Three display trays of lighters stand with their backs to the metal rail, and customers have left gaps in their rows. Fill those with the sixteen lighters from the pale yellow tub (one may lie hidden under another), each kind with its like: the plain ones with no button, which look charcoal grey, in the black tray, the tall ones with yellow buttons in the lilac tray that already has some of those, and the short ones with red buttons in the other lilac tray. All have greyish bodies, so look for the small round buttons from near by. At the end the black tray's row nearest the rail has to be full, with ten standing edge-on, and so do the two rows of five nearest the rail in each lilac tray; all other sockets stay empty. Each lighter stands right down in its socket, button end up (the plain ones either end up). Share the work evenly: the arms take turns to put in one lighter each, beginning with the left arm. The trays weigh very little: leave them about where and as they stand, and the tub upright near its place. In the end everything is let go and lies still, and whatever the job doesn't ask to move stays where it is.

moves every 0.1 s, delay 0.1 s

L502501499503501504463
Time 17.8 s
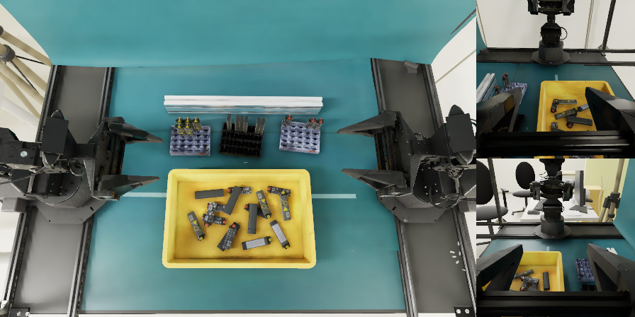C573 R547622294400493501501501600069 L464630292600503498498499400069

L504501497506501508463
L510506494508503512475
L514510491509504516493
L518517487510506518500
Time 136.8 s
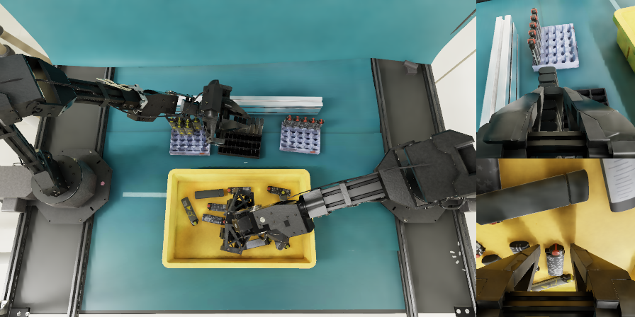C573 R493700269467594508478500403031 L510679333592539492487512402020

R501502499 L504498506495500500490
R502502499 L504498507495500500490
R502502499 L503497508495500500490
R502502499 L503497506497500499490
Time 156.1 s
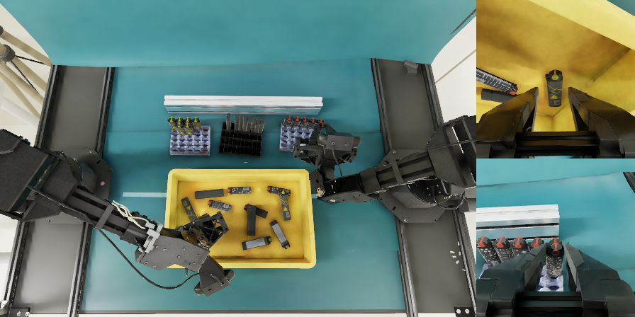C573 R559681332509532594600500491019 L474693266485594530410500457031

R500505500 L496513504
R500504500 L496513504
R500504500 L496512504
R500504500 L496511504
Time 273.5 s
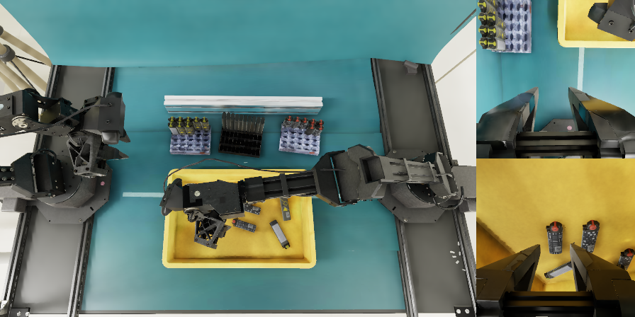C573 R497690269532594488535500594031 L442650304541591500501500400032

R499502500
hold
hold
hold
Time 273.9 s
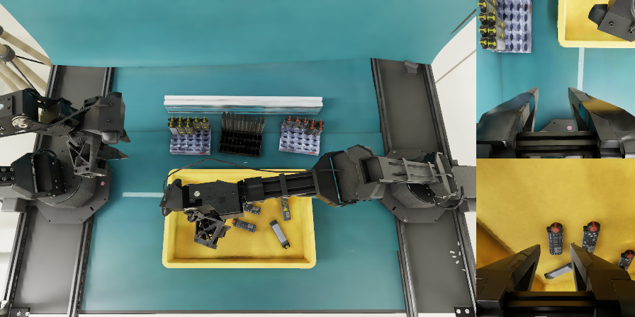C573 R497690269532594488534501594031 L442650304541591500501500400032

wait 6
R503505499501499500500
R506510497501498500500
R506514497
R504512497
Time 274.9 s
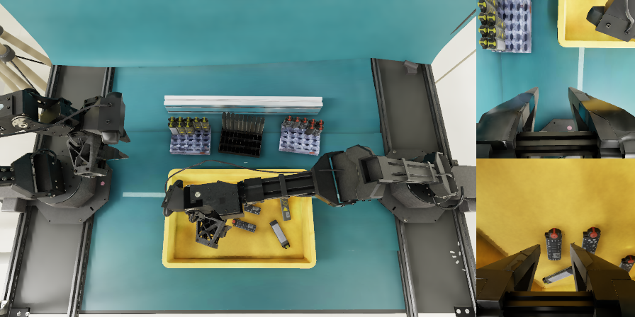C573 R498695269533594488533500594031 L442650304541591500501500400032

R502508497
R502506496
R502507496
R502508496
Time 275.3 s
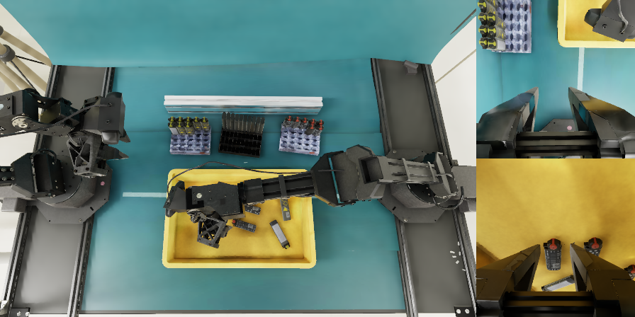C573 R497697269531594488533501594031 L442650304541591500501500400032

R503509496
R504511497
R504510497
R504507497
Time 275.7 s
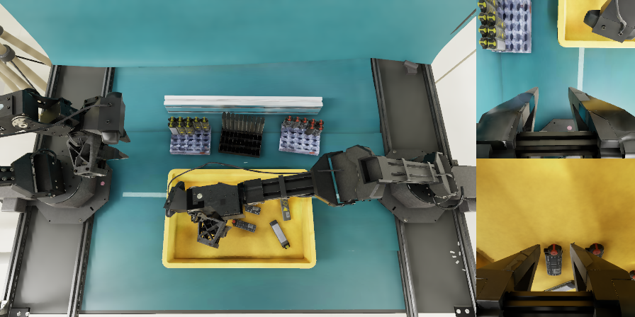C573 R497699269531594488533501594031 L442650304541591500501500400032

R504505496
R504504496
R504504496
R504503496
R503503497
R502503498
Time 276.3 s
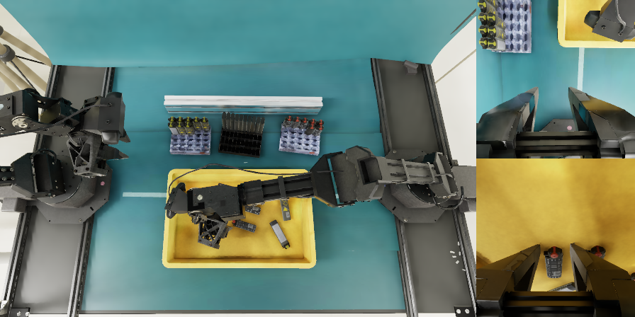C573 R497700269531594488533501594031 L442650304541591500501500400032

R502502498
R502501498
R502502498
R502502498
R502502498
R502501498
R502502498
R502502498
R502502498
R503501498
R505499497
R504500497
R503502497
R502501498500499499476
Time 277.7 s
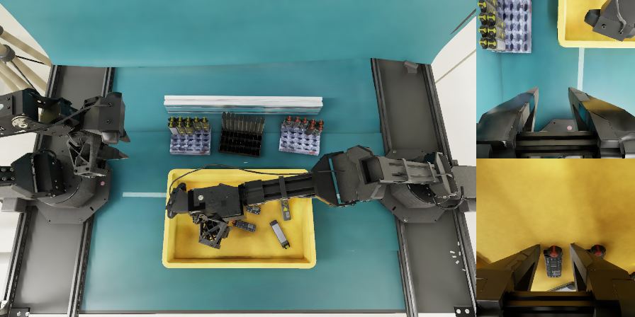C573 R498700269531594488533501594031 L442650304541591500501500400032

R502502498500499499476
R502502498500499499487
R501502498500500500489
R501502498500500500489
